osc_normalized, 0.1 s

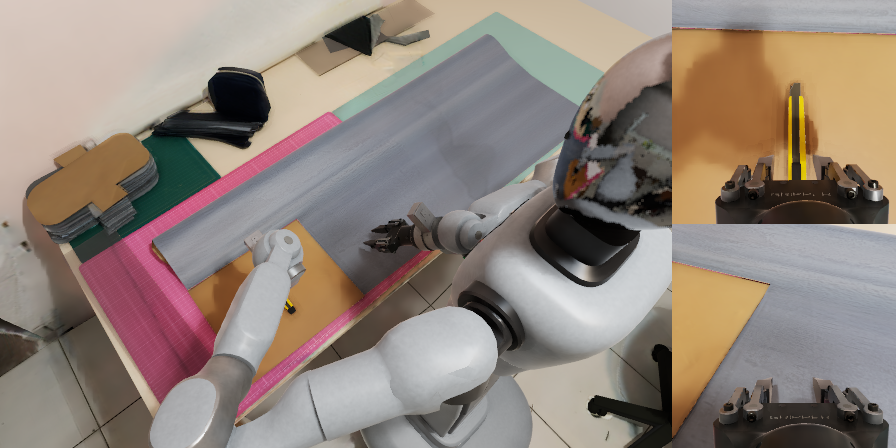R 358 -7 59, 67 21 -71, 31 -95 0, 41. L 413 278 37, 23 1 -97, 1 -100 -1, 41. Camera -2 428 1053, 39 -34 -86, -65 -76 0

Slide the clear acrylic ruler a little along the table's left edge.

[0.000, 0.000, 0.000, 0.000, 0.000, 0.000, 0.18, -0.025, 0.154, 0.041, 0.025, -0.049, 0.000, 0.08]
